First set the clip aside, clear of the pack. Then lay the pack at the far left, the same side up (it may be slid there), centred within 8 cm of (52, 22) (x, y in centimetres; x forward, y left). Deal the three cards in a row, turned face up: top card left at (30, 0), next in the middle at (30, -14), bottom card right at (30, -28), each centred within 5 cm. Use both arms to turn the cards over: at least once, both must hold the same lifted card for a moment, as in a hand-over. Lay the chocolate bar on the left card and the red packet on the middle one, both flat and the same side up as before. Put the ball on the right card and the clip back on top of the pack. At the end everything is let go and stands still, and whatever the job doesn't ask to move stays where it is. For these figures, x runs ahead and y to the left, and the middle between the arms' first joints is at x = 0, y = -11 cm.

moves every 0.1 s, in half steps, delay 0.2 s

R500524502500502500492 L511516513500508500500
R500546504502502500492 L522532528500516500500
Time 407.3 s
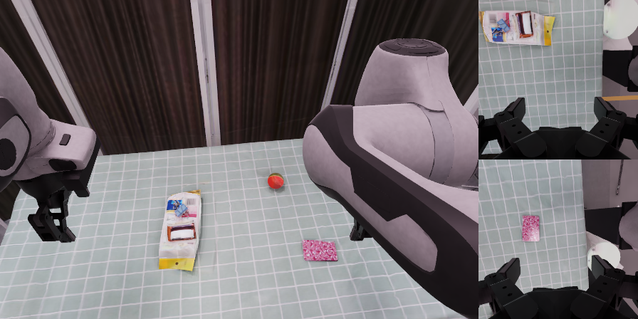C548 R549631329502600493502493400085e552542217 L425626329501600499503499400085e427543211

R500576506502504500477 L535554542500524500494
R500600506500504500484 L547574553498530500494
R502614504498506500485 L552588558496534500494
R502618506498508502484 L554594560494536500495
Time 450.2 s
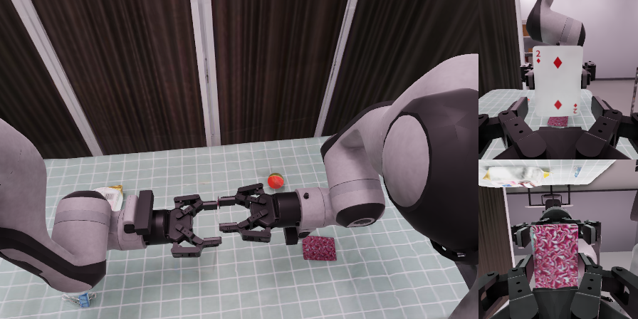C548 R488648343400500492508499400053e553544289 L488656343600501507507501400065e418547289

L500498496498502498493
L500498498498502498493
L500498498498502498493
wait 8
R502500500500500500528
R502500500500500500528
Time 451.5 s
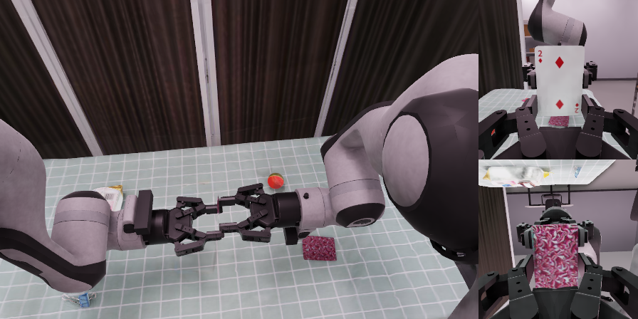C548 R488648343400500492508499400053e553544289 L488656343600501508508501400052e418547289

R502500500500500500528
R502502500500500500517 L498504500
R502502498 L496506502
L496506502
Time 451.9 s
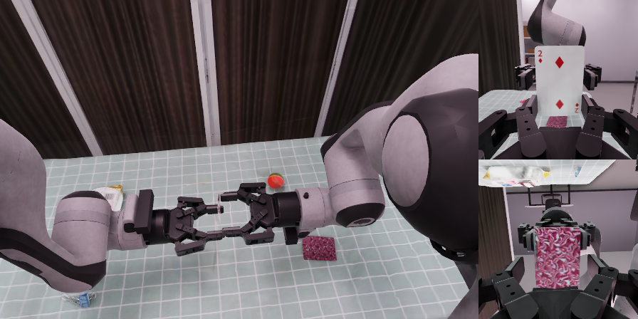C548 R488648343400500492508499400080e553544289 L489655343600499507507499400052e418547289

L498506502
L498506502
L498506502
L498506502
L498506502
L498506502
R526502500 L472508498
R550504503 L448510496
R570514503499500486500 L436516492501498516490
R580524501500500472500 L435520490500498530490
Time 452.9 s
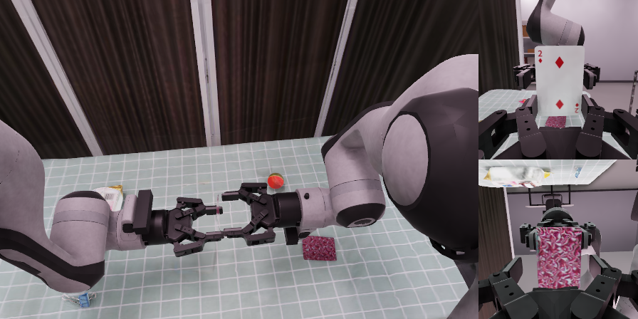C548 R489648344400500494506499400080e554544289 L487656342600500506506499400052e417546288

R578534501499500458500 L445526484499498542490
R572538501498500448500 L457524477498498552490
R564534498498498444500 L464518471498498558490
R562528496498500442500 L466516466498500560490
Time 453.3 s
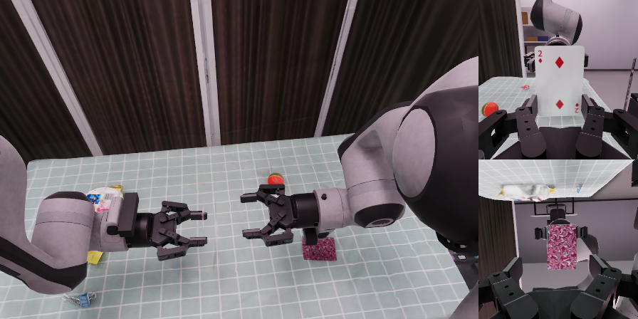C548 R501655345401513496504499400080e556543287 L477662341599514506507499400052e417544284

R565528494498502440500 L469516462498500562490
R565530490496502440500 L471516462498500562490
R563532486496504440500 L471520462498498562490
R561532484496504440500 L471520462498498560490
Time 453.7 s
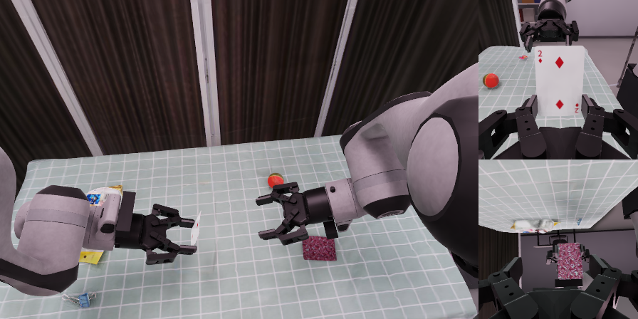C548 R510662348408539497502497400080e555540281 L471666338591541506506499400052e423539273

R561534486498504440500 L468520464498498558490
R561532486498504440500 L468520464498498558490
R561532488498504440500 L466520466498498558490
R563530490500504440500 L466520466498498558490
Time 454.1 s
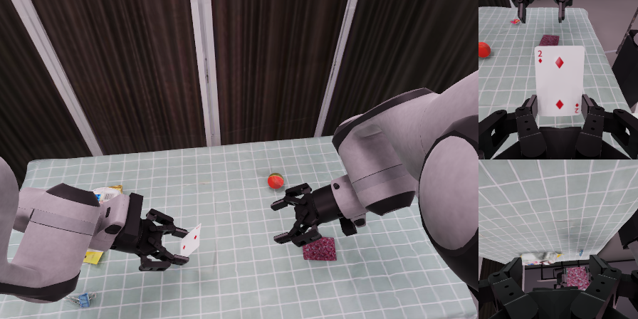C548 R520669348422562497500495400080e554538275 L466671334576565504506499400052e429536261

R563530492500506440500 L466520468500498558490
R565528494502506440500 L464520467500498558490
R564528496502506440500 L464520467500498558490
R564526498502506440500 L464520467502498556490
